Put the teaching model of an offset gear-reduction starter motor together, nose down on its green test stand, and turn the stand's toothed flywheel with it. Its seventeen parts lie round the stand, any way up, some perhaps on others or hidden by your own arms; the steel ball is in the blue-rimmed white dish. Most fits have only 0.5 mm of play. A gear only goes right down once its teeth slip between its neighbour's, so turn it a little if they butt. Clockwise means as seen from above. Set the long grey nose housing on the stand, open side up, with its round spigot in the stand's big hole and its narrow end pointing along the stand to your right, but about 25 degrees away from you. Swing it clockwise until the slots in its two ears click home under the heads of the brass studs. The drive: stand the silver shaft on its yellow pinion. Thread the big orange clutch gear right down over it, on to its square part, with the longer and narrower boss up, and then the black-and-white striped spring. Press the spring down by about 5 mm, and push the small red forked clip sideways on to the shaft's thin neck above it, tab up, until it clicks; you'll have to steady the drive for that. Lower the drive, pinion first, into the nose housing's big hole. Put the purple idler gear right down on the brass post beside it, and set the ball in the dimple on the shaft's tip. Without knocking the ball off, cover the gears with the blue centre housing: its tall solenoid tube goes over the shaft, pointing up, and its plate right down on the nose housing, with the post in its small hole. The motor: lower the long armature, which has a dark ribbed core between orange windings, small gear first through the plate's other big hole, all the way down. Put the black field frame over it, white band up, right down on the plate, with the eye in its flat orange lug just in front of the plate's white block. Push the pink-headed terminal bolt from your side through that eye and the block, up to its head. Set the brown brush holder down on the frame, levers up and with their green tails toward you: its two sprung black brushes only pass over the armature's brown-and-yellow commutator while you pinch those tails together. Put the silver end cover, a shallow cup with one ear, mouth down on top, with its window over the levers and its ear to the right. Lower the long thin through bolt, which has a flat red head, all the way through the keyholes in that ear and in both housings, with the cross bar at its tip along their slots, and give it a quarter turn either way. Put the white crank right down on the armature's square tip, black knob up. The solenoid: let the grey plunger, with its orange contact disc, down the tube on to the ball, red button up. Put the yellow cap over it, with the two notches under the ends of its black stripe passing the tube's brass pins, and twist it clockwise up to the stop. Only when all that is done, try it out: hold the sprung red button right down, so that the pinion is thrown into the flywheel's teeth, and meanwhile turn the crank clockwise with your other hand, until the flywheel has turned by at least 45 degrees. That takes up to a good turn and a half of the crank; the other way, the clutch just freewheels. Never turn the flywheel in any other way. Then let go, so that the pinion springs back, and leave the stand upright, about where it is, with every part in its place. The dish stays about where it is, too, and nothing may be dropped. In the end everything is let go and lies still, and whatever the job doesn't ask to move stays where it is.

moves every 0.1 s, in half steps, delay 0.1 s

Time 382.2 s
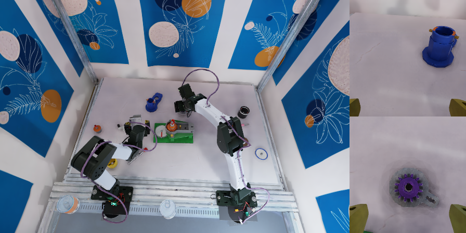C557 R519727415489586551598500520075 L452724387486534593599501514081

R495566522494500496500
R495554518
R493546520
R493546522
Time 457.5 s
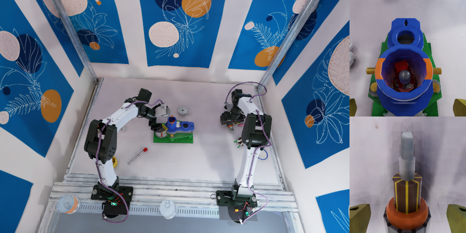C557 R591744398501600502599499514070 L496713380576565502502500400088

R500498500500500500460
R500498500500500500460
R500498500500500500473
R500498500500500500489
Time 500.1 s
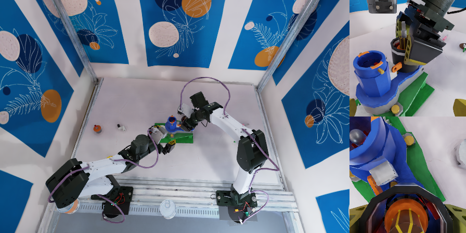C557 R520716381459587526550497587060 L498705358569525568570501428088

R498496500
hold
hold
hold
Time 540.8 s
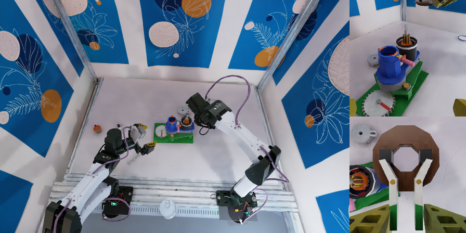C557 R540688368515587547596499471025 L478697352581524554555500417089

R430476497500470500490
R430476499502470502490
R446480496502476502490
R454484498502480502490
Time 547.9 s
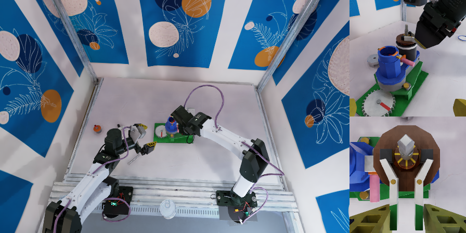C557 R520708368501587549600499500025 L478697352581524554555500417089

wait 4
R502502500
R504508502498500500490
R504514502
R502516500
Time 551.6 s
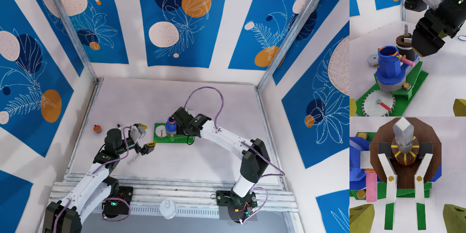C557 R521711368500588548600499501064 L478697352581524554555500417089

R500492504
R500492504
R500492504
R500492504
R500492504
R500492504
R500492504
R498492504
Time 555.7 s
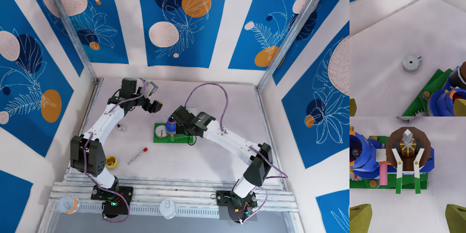C557 R520699363500587550600500500067 L482685400564557551566493425089

R500506500 L534528548475496529500
R498506500 L538544542475496531500
R498506500 L540558538475496533500
R498506500 L542560534477496533500
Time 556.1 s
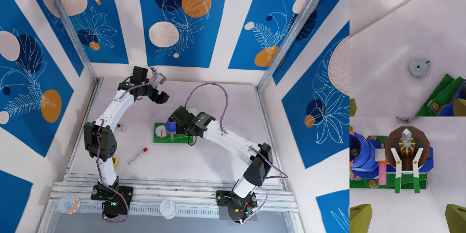C557 R521699363500587550600499500067 L489685411557566548568495427089

R500506502 L543572528479498529500
R500506502 L543580520481498527500
R500506502 L543582518483498525500
R500506502 L545586514487498523500
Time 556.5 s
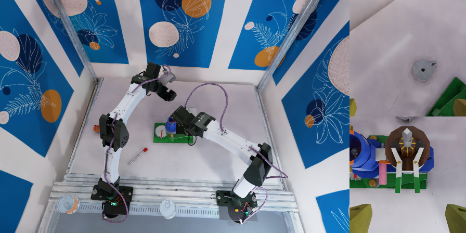C557 R521699363500587550600499500067 L498693419549575544569498427089

R500506500 L545590512489498519500
R500504500 L540588506491498516500
L540590504493498512500
L540592502494498510500
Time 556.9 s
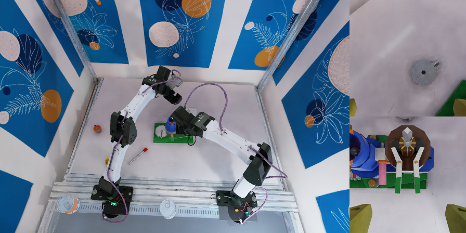C557 R520699363501587550600499500067 L505705421544580541568500426089

L540590502496496508500
L536600494492498508500
L528602489490498510500
L521594485490498510500
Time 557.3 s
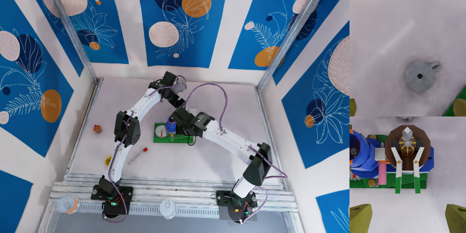C557 R520699363501587550600499500067 L510716420541583538567501426089

L514570489492496508500
L512560489494496506500
L512558489494498506500
L509562488492498506500
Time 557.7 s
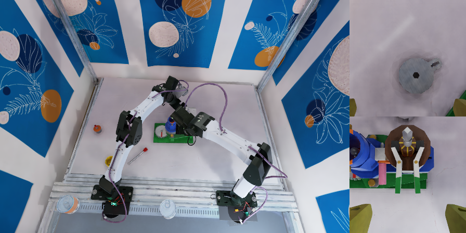C557 R520699363501587550600499500067 L512722419540584537567501426089

L511556487492498506500
L511556487494498506500
L509558486492498508500
L509560484492498508500
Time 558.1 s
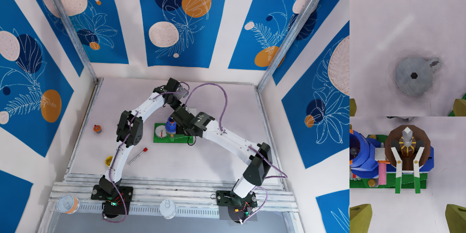C557 R520699363501587550600499500067 L513725418539584537567501426089

L509556486492498508500
L507554486492498506500
L505548488492498506500
L503544488492498506500
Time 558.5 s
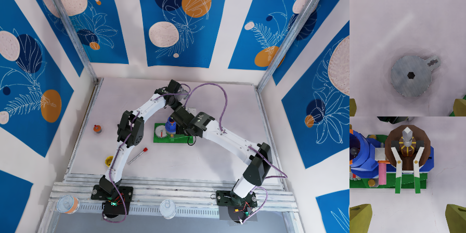C557 R520699363501587550600499500067 L513727417539585536567501426089

L502542490494498506500
L504540490494498506500
L504540490494498506500
L502534490494500506500
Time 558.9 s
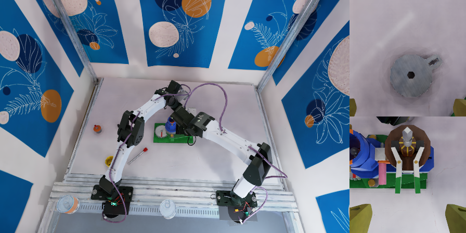C557 R520699363501587550600499500067 L514729417537586536568501426089

L500524492496500504500
L498510496
hold
L500496502
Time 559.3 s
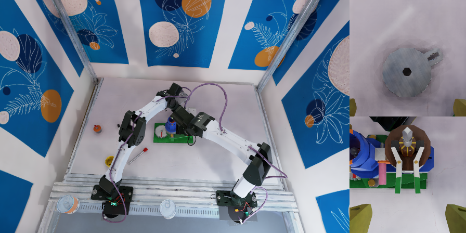C557 R520699363501587550600499500067 L514733416536587534567501426089

L500496502
L500496500
L500496500
hold
L500496500
L500496500
L500496500
L500496500
L500496500
L500496500
L500496500
L500496500
hold
L500496500
L500496500
L508514508
L515530513
L521540519
L523548521
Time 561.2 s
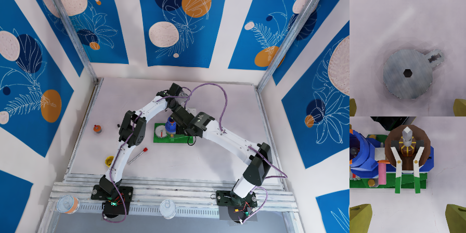C557 R520700363501587550600499500067 L514734416536587534568501426089

L523540519500498500500
L519520515
L519510517
L517508517
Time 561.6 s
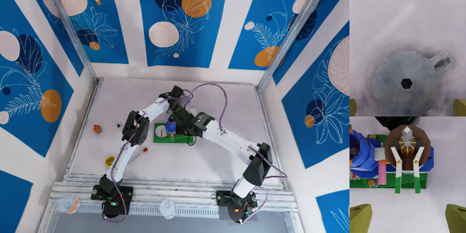C557 R520700363501587550600499500067 L516741418535588533568500426089

L517514519
L515522515
L517524515
L515520513
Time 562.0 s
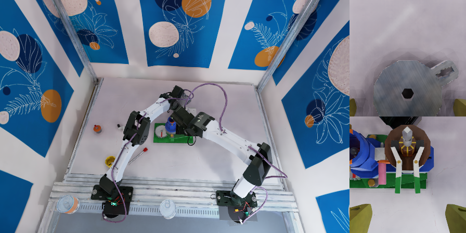C557 R520700363501587550600499500067 L517742419535587533568501427089

L513514511
L510508510
L508504510
L508504510
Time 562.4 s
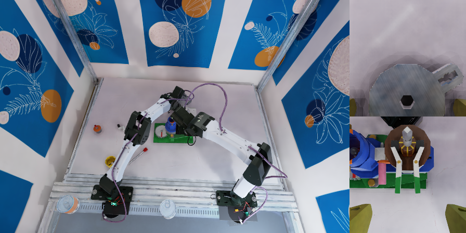C557 R520700363501587550600499500067 L518744419535587533568501427089

L508506510
L508506510
L506506506
L504506502
hold
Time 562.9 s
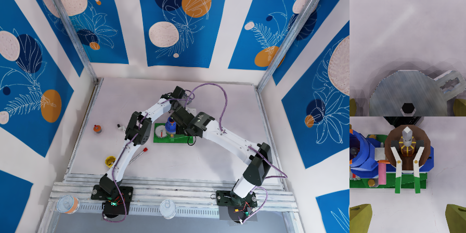C557 R520700363501587550600499500067 L519744420535587534568501427089

hold
hold
hold
L498500500500500500460
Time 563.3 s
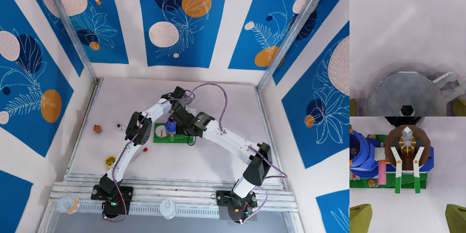C557 R520700363501587550600499500067 L519744421535587534568501427089

L498500500500500500460
L498502500500500500478
L498500498500500500489
L500500498500500500489
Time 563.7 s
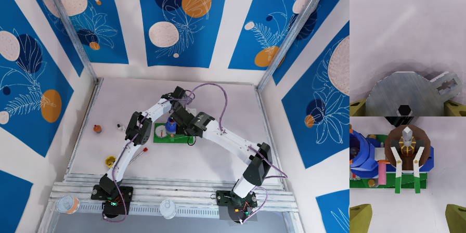C557 R520700363501587550600499500067 L519744421535587535568501427060

L500502498500500500489
L498500498
L498500498
L500500498
L500502498
R498490506512494505500 L493484488494500504490
R495480514527488511500 L487466481490500506490
R500470510535482514500 L485436481492498506490
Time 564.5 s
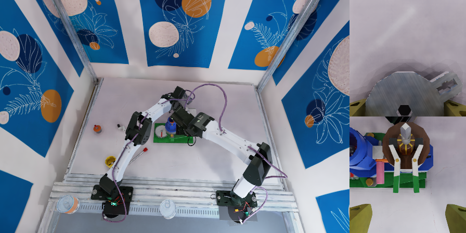C557 R521702362502587549600497501067 L519744420535587534568501427060

R498442510545480522500 L487408485496496502490
R494428510547480524500 L492392490502496500490
R492430510545480524500 L489376488506494496490
R492438510543480522500 L487358485508494496490
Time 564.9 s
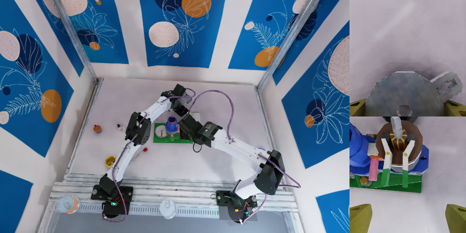C557 R525701360495580560600500509067 L517740419532589531569500428060

R494444508543480520500 L487344483510494494490
R496440506543480520500 L487334479514494491490
R490440510537484518500 L491360482512496491490
R490438510537484520500 L487364477512494493490
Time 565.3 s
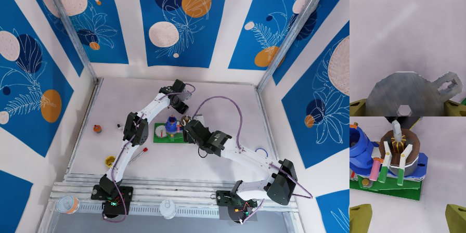C557 R528700359486572568598502517067 L516727417532588534571501430060

R492440508539484520500 L483376471508494496490
R500442504541482520500 L482372459506490496490
R500434502543482522500 L482358449508488496490
R498428506543482524500 L484350447510486494490
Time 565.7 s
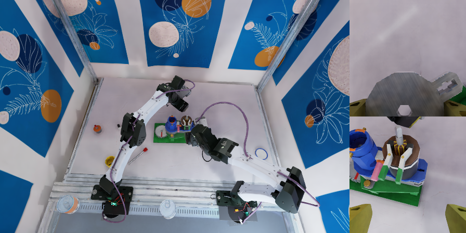C557 R530699357478562576597503526067 L514716413531588536574501433060

R500432504545480524500 L491356434508482494490
R502436500545478524500 L495374424504478496490
R504436498543478524500 L494394422500476498490
R506432496547476526500 L500406420500478500490
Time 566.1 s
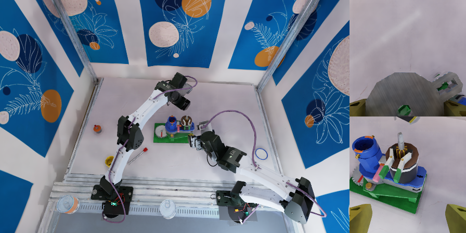C557 R533698355471551581594503533067 L515703406530587539578501438060

R510428494551472528500 L503410424500480498490
R512430491555472528500 L505408426504480498490
R506424492553472526500 L503406432506482496490
R496420494549472524500 L497408442508484496490
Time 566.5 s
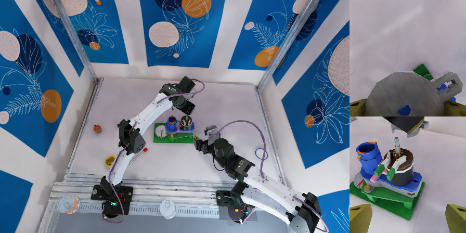C557 R538698354462536585591502540067 L520699395526589538582501443060

R490418494545474522500 L492418452508486496490
R490422492541478520500 L486428459508486496490
R488426491537480518500 L484436463508488496490
R492428492535482518500 L484440465508490496490
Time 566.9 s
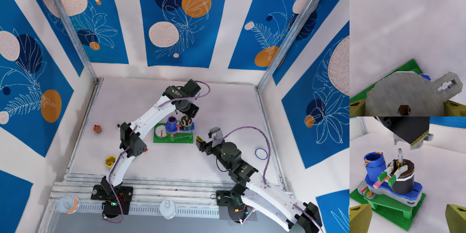C557 R540696353453523585588501548067 L523694388524588540585501448060

R494430494533484517500 L484448467506492498490
R494434492531486517500 L485452473506494498490
R494434490531486517500 L485456475506494498490
R496436490529486517500 L485456473506494498490
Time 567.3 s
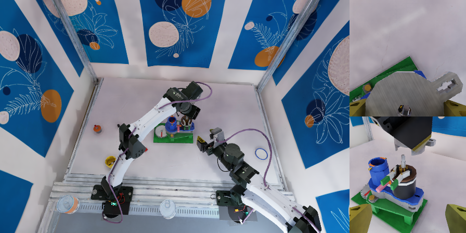C557 R540695353450519585586501551067 L524693385524588541586500449060

R498436492529488515500 L485452475508494498490
R494436492527488513500 L485450481508496496490
R492440492525490513500 L481450487508496496490
R494442494523492513500 L480450493508496496490
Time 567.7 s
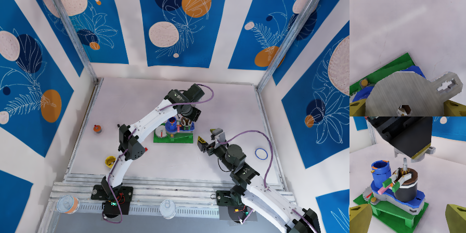C557 R540694353448515584585501553067 L524694382522589540587501450060

R496442494523492511500 L482452495508496496490
R496448496521494511500 L482452495508496496490
R496460496516496507500 L482452495508496496490
R496474498510498506500 L484454495508498496490
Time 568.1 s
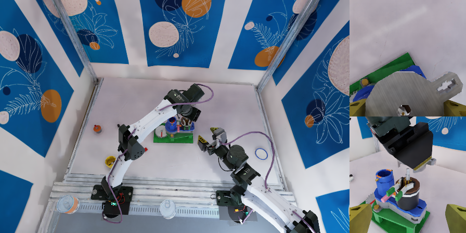C557 R540689352445508583583500555067 L524693382523588541587501451060

R500486500 L486468495
R500496500 L492486496
L496504500
L500514500
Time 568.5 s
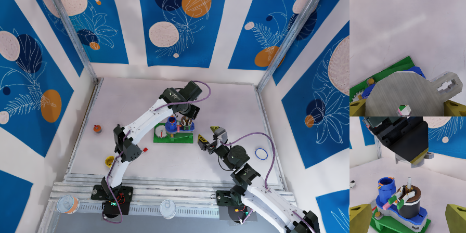C557 R539686352444503583583500556067 L522686382525586545588500452060

L502514502
L502514502
L502512504
L504512504
